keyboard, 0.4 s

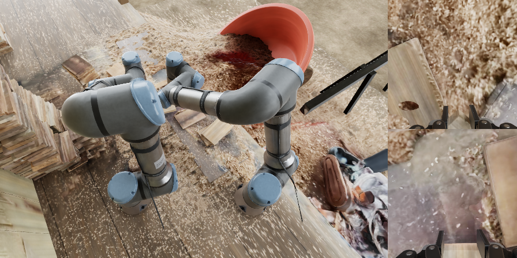R -81 940 689, -3 100 -1, 31 0 -95, 44. L -242 937 678, 4 100 -2, 45 0 89, 30. Camera 984, 2 88 48, 100 -2 0

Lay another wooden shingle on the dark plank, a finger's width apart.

R> d18 f1 w15 q3 L> d20 f1 w7 q3 x30
